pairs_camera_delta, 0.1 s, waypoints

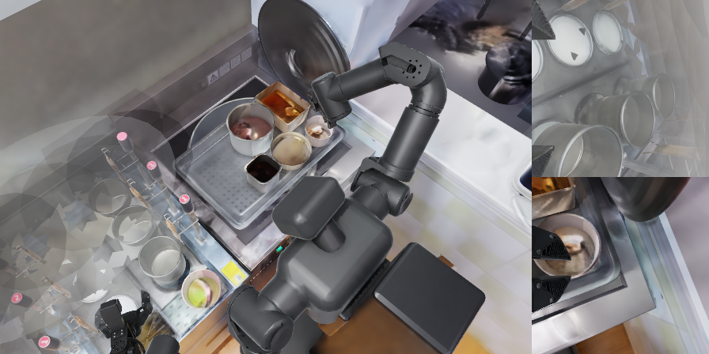R 236 -196 1388, 22 26 94, 43 84 -33, 20. L -430 360 1148, -34 -38 86, 92 -30 23, 108. Camera 1331, 0 -49 -87

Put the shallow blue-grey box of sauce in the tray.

R: position x=+1 y=-5 z=-13 rotation rx=-0.2 ry=-0.3 rz=+0.2 grip=+1
